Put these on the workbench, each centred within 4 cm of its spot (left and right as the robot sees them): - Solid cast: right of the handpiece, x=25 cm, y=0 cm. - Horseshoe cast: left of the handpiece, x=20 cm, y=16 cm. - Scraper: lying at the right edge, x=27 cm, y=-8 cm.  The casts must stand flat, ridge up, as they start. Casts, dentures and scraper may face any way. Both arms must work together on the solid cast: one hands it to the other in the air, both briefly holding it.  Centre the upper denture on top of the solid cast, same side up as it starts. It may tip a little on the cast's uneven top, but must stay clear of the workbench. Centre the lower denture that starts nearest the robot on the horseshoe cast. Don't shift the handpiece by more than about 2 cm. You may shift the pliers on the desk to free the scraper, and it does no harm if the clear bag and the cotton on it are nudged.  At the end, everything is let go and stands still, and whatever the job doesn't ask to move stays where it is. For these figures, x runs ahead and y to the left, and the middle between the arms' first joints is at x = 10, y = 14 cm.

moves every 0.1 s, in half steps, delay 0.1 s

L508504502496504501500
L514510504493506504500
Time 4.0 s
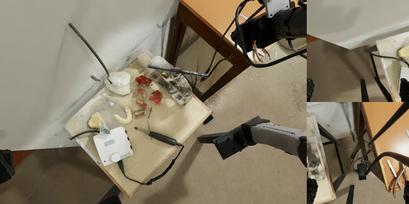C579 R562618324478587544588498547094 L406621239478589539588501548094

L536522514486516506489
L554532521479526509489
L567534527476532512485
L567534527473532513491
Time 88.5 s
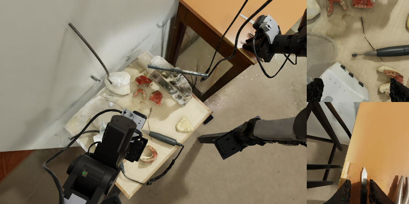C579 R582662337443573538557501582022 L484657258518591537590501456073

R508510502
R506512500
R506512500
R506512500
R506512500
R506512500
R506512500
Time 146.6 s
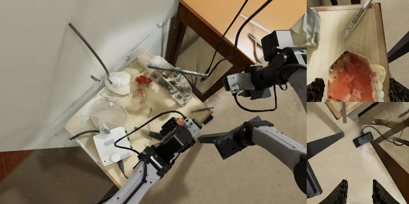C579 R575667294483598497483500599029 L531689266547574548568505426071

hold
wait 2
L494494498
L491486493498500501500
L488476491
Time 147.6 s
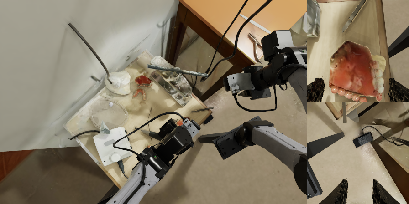C579 R575667294483598497483500599029 L528687263544577546568505427071

L465400470499502498500
L441392465
L417396463501504496500
L396414457499506498500
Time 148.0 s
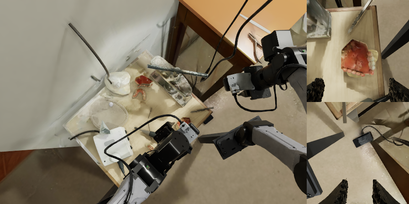C579 R575667294483598497483500599029 L523671260545575548568506427071

L381438451493508502500
L381458442491510504500
L384464437491514502500
L383472435492514500500
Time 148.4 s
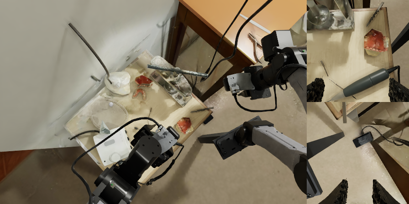C579 R575667294483598497483500599029 L504660256544574550570507428071

L385474435492514498500
L400482440494514498500
L414486443495514496500
L442494453495514496500
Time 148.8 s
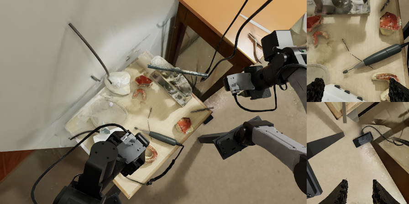C579 R575667294483598497483500599029 L484654251543574551571507430071

L462496465497510495500
L490500470497512495500
L501498475498510493500
L506498479500510494500
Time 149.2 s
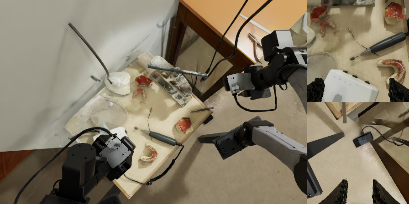C579 R575667294483598497483500599029 L479654249543576550570507429071

L505496483500508492500
L505496483500508492500
L504496485500506492500
L504496485500506494500
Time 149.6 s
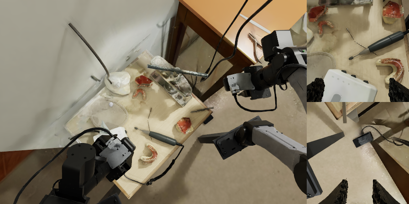C579 R575667294483598497483500599029 L479654249544575549570506428071

L502496484500506494500
L504496485500506494500
L504496485500506494500
L504494485502506494500
L504494485502506494500
L504494485502506492500
L504494485502506492500
L504494485502506494500
L504496485500506494500
L504496486500506494500
L504496486500506494500
L504496486502506494500
L504494486502506492500
L504496486500506492500
L504496486500506492500
L504496486502506494500
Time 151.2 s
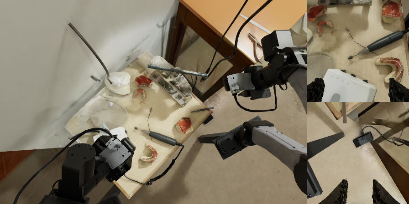C579 R575667294483598497483500599029 L479654249544576549569506428071

L504496486502506494500
L504496486502506494500
L504496486502506494500
L504496486500504494500
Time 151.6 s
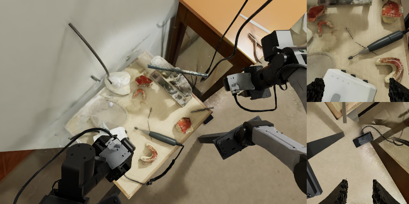C579 R575667294483598497483500599029 L479654249544576549569506428071

done
